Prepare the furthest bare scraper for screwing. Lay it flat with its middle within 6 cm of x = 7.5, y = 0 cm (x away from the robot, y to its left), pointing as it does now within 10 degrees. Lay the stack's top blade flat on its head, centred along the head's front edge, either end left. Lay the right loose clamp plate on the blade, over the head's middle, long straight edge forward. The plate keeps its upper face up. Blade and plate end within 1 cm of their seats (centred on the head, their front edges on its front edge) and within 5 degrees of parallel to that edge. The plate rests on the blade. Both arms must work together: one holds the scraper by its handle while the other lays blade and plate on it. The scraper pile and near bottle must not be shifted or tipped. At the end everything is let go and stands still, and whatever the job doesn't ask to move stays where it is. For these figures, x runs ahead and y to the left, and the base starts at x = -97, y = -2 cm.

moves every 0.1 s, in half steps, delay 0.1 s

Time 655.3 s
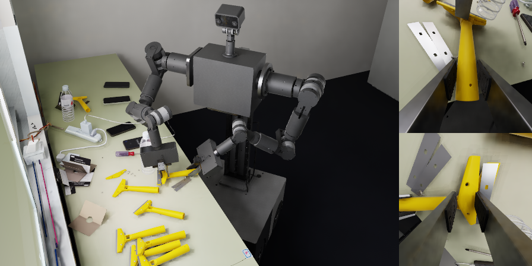C535 R464814612515599506401515493024e426758666 L491816620428569504480474595027e605794632 E500517

R500500500500500500494
R500498500500500500494
R500500500500500500494
R500500500500500500494
R500498500500500500494
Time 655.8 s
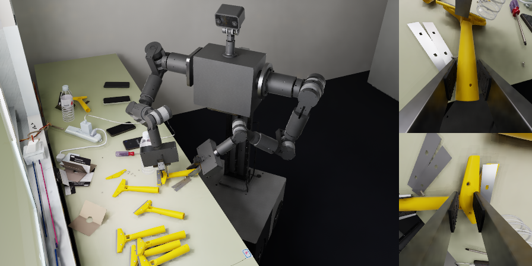C535 R464813612515599505401515493018e426758666 L491816620428569504480474595027e605794632 E500517

R500498500500500500494
R500500500500500500494
R500500500500500500495
R500498500500500500507
hold
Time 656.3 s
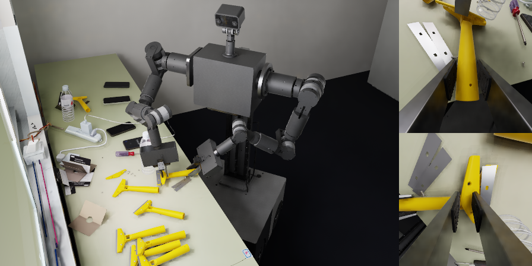C535 R464813611514599505401515493016e426758666 L491816620428569504480474595027e605794632 E500517

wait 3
R503500501
R504498503
R504498503
R504500503
R506498504500502500500
